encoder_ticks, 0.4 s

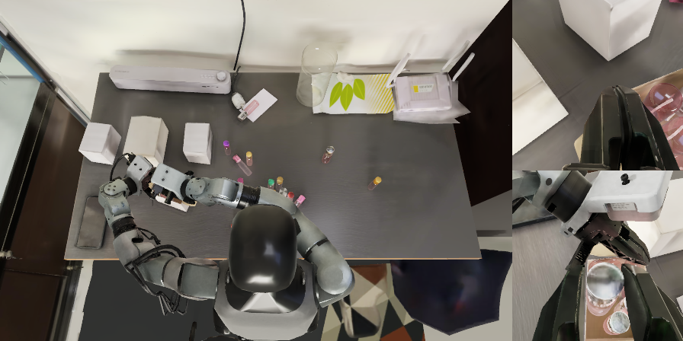R joints -103 19 41 38 58 52 -6, 238 279 189, 25 78 -57, 95 -31 0, 22. L joints -27 65 6 39 -26 6 -72, 310 318 93, 63 -55 -56, -67 -75 -2, 0. Camera -31 16 1053, 35 2 -94, 4 -100 -1
870,2262,2516,2485,2708,2643,1981,22,1740,2782,2115,2492,1753,2118,1231,0

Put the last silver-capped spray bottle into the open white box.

898,2257,2542,2470,2693,2621,1992,12,1742,2780,2109,2497,1756,2124,1229,0
